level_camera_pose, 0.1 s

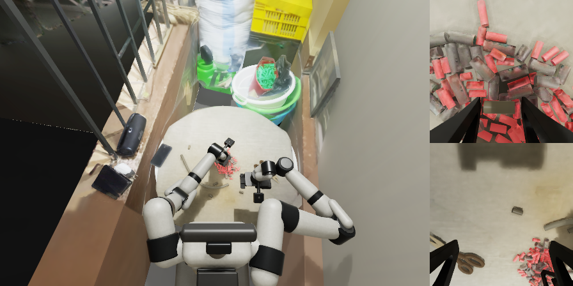R 205 1086 419, -3 100 -2, -100 -3 0, 89. L 74 1214 629, 22 93 29, 80 0 -61, 39. Camera 1242, 2 86 52, 100 -3 0
R551771355497600498400497500089 L519804407522593529580500439039

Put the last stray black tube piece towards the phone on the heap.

L519802407522593529580500439041
